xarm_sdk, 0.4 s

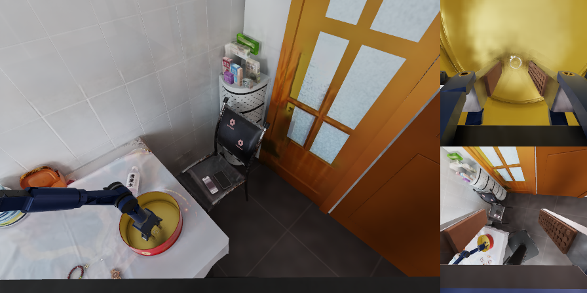R 247 -510 760, 55 0 -84, -54 -76 -36, 75. L 377 312 25, 7 -3 -100, 87 -49 8, 42. Base. Camera 26 1 1013, 66 1 -75, 0 -100 -1
right.set_servo_cartesian([246.5, -509.8, 759.6, -156.8, -24.4, -45.6])
right.set_gripper_position(848)
left.set_servo_cartesian([377.2, 311.6, 25.0, 175.5, -0.6, 60.7])
left.set_gripper_position(477)
base.move(0.0, 0.0, 0.0)

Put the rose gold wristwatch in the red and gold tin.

right.set_servo_cartesian([246.5, -509.9, 759.7, -156.9, -24.5, -45.5])
left.set_servo_cartesian([363.0, 315.9, 69.8, 176.4, -0.5, 59.2])
left.set_gripper_position(489)
